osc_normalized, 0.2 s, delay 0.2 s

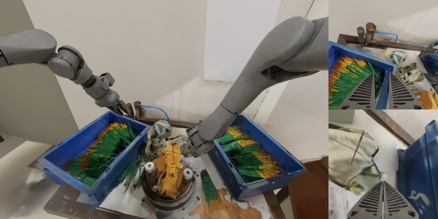R 412 -186 23, 53 -23 -82, 28 -86 42, 0. L 458 226 252, 41 -31 -85, -20 -95 25, 35. Base. Camera -116 26 636, 85 -1 -53, 0 -100 2

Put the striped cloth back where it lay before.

[0.052, 0.041, -0.001, 0.021, -0.005, 0.008, 1.00, 0.000, 0.000, 0.000, 0.000, 0.000, 0.000, 0.40, 0.000, 0.000, 0.000]
